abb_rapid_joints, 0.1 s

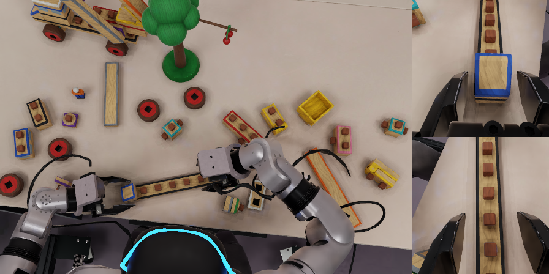R joints -53 -45 44 -11 16 29 70, 228 -12 49, -20 67 -71, 96 30 1, 48. L joints 14 63 -1 -9 -35 -9 -64, 180 148 34, 24 -85 -47, -96 -28 2, 48. Camera 75 -31 917, 27 2 -96, 9 -100 0
T_ROB_R: MoveAbsJ [-52.5,-45.0,43.9,-10.6,16.2,29.5,70.2], vmax, fine, tool0;
T_ROB_R: g_MoveTo 48.3;
T_ROB_L: MoveAbsJ [14.0,62.9,-1.0,-8.6,-35.1,-9.2,-63.7], vmax, fine, tool0;
T_ROB_L: g_MoveTo 48.0;

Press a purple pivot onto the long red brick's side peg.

T_ROB_R: MoveAbsJ [-51.0,-47.2,41.2,-12.4,18.2,31.7,69.4], vmax, fine, tool0;
T_ROB_R: g_MoveTo 49.1;
T_ROB_L: MoveAbsJ [14.7,63.7,0.0,-9.3,-36.4,-9.2,-63.9], vmax, fine, tool0;
T_ROB_L: g_MoveTo 49.6;
